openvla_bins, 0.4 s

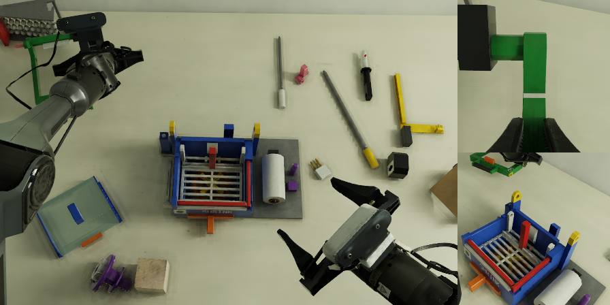R 114 80 639, -59 -47 65, 72 -67 18, 99. L -256 -192 940, -21 -33 92, 97 -21 14, 15. Camera 849, 4 -42 -91

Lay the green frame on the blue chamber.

147 128 117 126 123 151 254 141 127 121 129 129 128 0
